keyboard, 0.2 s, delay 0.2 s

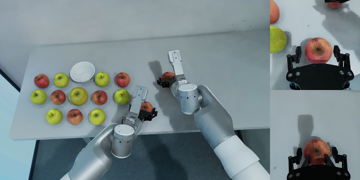R 75 827 547, -16 64 75, 98 1 20, 70. L -34 825 410, 23 64 73, 95 1 -30, 71. Camera 874, -7 85 51, 100 8 0

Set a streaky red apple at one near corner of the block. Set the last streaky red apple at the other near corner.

R> f3 w1 x40 L> d1 f3 w1 x40
